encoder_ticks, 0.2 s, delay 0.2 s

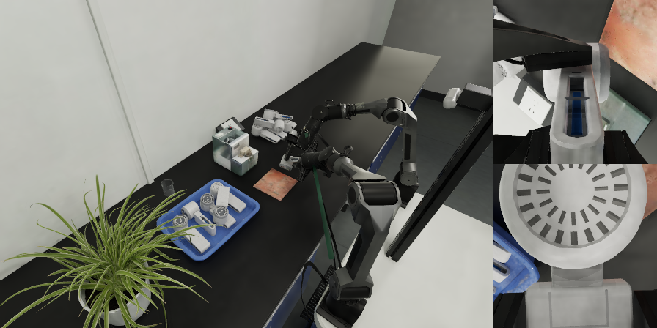R joints 16 114 -86 41 58 45, 387 -55 135, 11 59 -80, -71 -52 -48, 44. L joints -48 99 -67 41 20 75, 354 -27 171, 68 -38 -63, -12 78 -61, 20. Camera 0 741 842, 48 -60 -64, -78 -62 0
2231,3340,1071,2519,2706,2557,44,1500,3175,1283,2516,2273,2905,20

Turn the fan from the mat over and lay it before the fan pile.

2232,3339,1078,2513,2694,2558,0,1498,3176,1287,2536,2268,2880,35
